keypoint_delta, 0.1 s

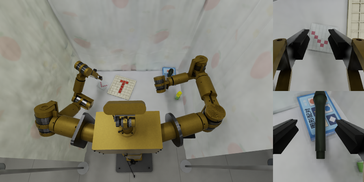R 258 1112 688, 28 70 66, 92 -1 -39, 67. L -363 1136 718, 10 94 31, 95 0 -32, 35. Camera 1248, -1 89 46, 100 1 0

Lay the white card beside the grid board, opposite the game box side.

R500500500496500502504500499 L505491500506499501498500505
